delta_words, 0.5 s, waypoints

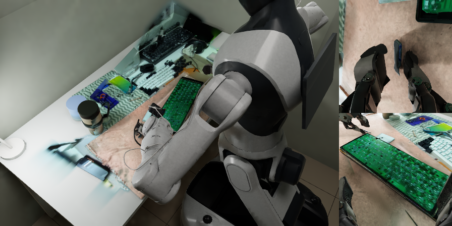R 174 973 1053, -96 11 -28, -28 -1 96, 119. L -129 1080 810, -32 77 55, 80 53 -27, 21. Camera 1107, 0 76 65, 100 0 0

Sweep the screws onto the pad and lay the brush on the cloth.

R near 1 tipaway 0 open 1 L right 19 up 32 near 7 tipaway 0 open 23
